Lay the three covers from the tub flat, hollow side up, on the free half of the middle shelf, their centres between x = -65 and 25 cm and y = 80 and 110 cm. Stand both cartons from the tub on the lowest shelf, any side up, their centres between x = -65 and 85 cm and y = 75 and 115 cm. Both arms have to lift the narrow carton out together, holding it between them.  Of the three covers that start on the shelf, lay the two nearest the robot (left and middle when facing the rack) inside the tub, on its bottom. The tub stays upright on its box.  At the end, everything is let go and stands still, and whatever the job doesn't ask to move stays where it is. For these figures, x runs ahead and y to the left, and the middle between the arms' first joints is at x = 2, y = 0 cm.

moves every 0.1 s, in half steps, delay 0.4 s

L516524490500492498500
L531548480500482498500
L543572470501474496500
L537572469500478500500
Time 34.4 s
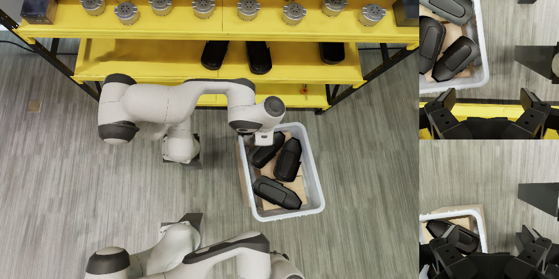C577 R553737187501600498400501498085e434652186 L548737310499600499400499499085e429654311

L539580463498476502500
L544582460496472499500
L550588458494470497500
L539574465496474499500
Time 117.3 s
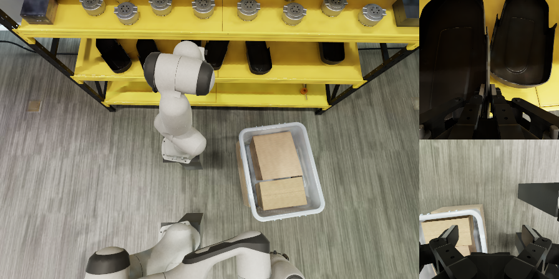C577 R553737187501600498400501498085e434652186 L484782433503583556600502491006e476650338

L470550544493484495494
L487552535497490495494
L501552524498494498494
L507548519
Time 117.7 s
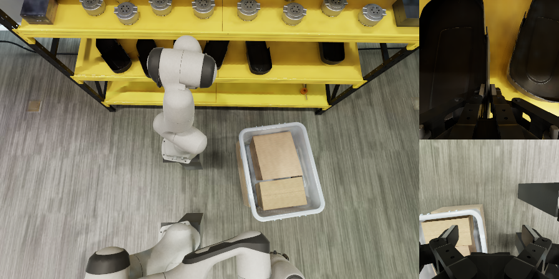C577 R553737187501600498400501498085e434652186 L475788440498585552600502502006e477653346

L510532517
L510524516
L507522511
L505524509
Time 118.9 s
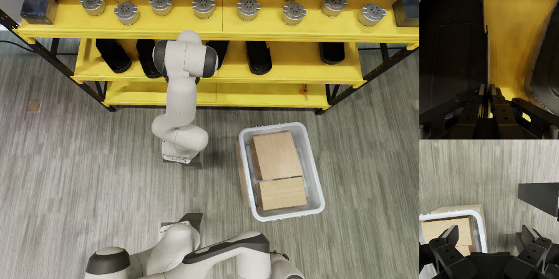C577 R553737187501600498400501498085e434652186 L472799446495587549600502508006e479661358

L506512501
L506512501
L506512501
L504510501
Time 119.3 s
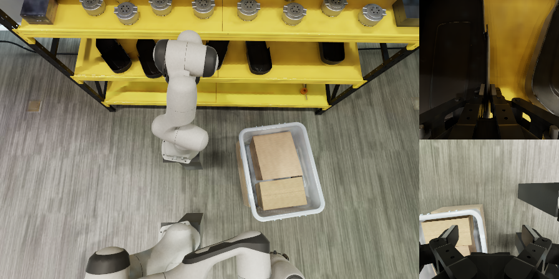C577 R553737187501600498400501498085e434652186 L472800446495587549600502508006e479662359

L504508501
L502506498
L502504498
L502504498
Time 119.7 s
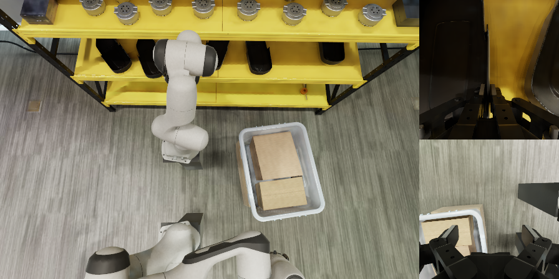C577 R553737187501600498400501498085e434652186 L472801447495587550600501508006e478662360

hold
hold
hold
hold
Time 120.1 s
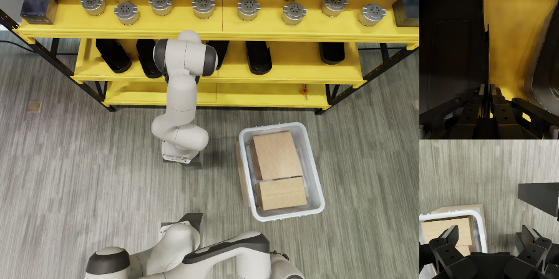C577 R553737187501600498400501498085e434652186 L472801447496587550600500508006e478663361

R505520521502490500500 L502500498500500500522
R510540544504482501500 L502500500500500500522
R515560565508472499500 L504500503500500500522
R514560558508476501500 L501496504500500500509
R516568563508474503500 L497488508
R519570565510472503500 L495482509
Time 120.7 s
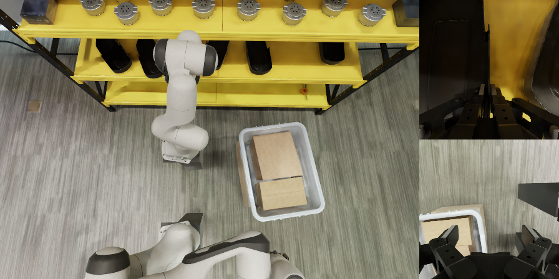C577 R553737187501600498400501497085e434652186 L472802447496587549600500508012e479663361

R522576574510468503500 L495480507
R518564559508474503500 L495480507
R518568561507474505491 L495468503
R517570565508472503491 L494456501
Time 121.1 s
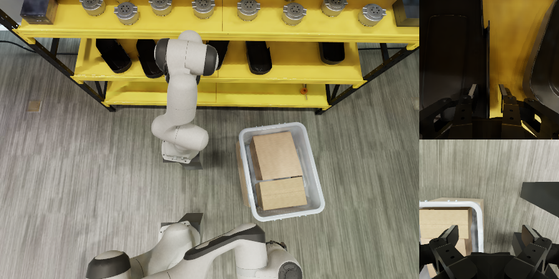C577 R554744195503600500401503486085e437651184 L473804446496587549600500509028e479664362

R520576573510470503492 L494446497
R516564561508476503500 L495446495
R516568563508476503487 L494424487
R517570565508472503487 L493404477
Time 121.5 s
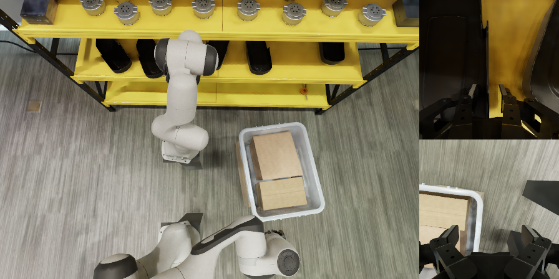C577 R556752204502600503404503473080e444649183 L473803447496587549600500509028e479664362

R518576573508468503487 L494386467
R514566560506476503500 L495400463
R516568561506476503487 L520432442498508500500
R517568565508474503487 L543466425494514497500
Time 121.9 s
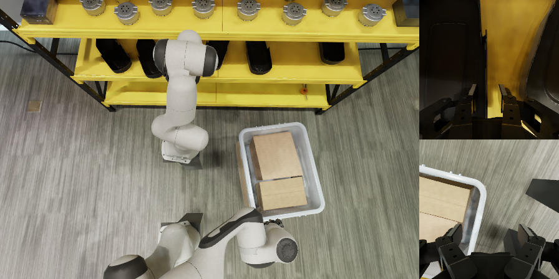C577 R558760212502600507408504461069e452646183 L474799448496587550600499509028e479661359

R520572571508470503488 L555492413494518499500
R520562561506476503500 L543496425494514499500
R521566566506476503487 L548494428496516499500
R525570568506474503487 L554490429498518500500
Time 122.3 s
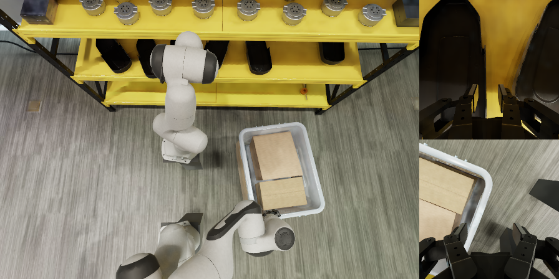C577 R559768220501600509414506450056e461645185 L475789446496586550600500507028e479655349

R524576576506470501488 L561490424498520498500
R521568564504476503500 L550486434498516498500
R521572566504476503487 L550486432498516498500
R523574568504474501487 L552486432498518500500
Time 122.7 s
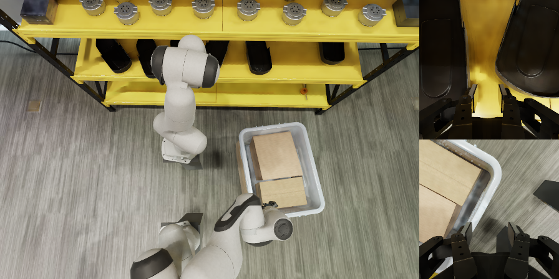C577 R561775229500599511420507440043e471645188 L483792437500588547600500499028e480654346

R524578574504472499488 L561490428498520500500
R520568563504476501500 L549488438498516500500
R517572565502476500487 L549488436498516498500
R519574567502474498487 L551490434498516498500
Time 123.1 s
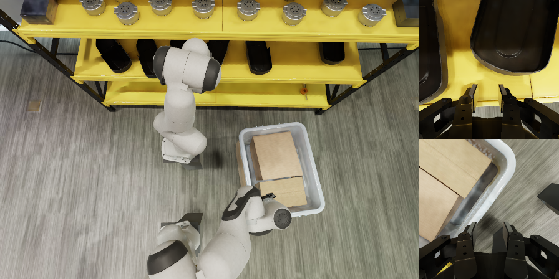C577 R562783237499599513429508430030e481646193 L493794429504589545600500491028e481653344

R520578573503472496488 L558490429498518498500
R518568563502478498500 L547488440500514498500
R517572565500476498490 L551488440500514498500
R519576565500474498490 L553490439500514498500
